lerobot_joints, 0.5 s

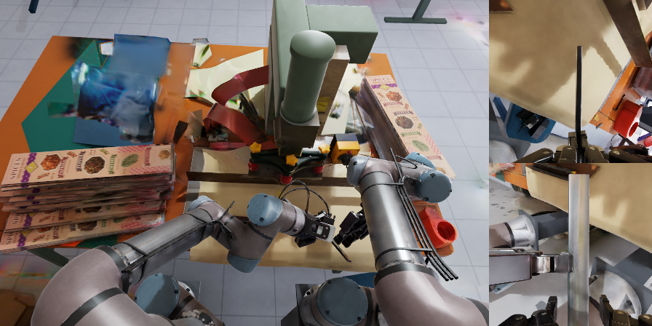R joints -101 -77 -127 -112 120 138, 163 -272 185, -53 60 -60, 7 -67 -74, 50. L joints -126 -81 -142 -16 61 102, 190 -225 171, 8 -66 -74, 53 -61 60, 6. Camera -124 19 1043, 54 0 -84, 2 -100 1
{"right_j1.pos": -101.1, "right_j2.pos": -77.4, "right_j3.pos": -126.7, "right_j4.pos": -112.3, "right_j5.pos": 119.8, "right_j6.pos": 138.1, "right_grip.pos": 57, "left_j1.pos": -126.1, "left_j2.pos": -80.5, "left_j3.pos": -141.6, "left_j4.pos": -16.1, "left_j5.pos": 60.9, "left_j6.pos": 102.3, "left_grip.pos": 7}

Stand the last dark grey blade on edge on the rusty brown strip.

{"right_j1.pos": -102.6, "right_j2.pos": -78.9, "right_j3.pos": -123.8, "right_j4.pos": -114.1, "right_j5.pos": 118.7, "right_j6.pos": 137.0, "right_grip.pos": 58, "left_j1.pos": -126.1, "left_j2.pos": -80.5, "left_j3.pos": -141.6, "left_j4.pos": -16.1, "left_j5.pos": 60.9, "left_j6.pos": 102.3, "left_grip.pos": 0}
